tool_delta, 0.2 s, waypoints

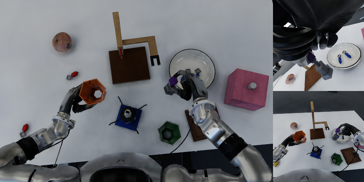R 119 761 231, -69 68 25, -30 4 -95, 25, tips -12 -78 136, -11 -115 134, 0 -77 86, 15 -79 83, 27 -83 74. L -151 833 206, 89 38 24, -23 -9 97, 53, tips -4 65 136, -6 132 132, 6 81 79, 21 84 75, 35 84 71. Camera 956, 0 97 26, 100 0 0

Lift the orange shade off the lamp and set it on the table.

R500500500500500500487t500501500i500501500 L565516487466515472487m500500500r500500500
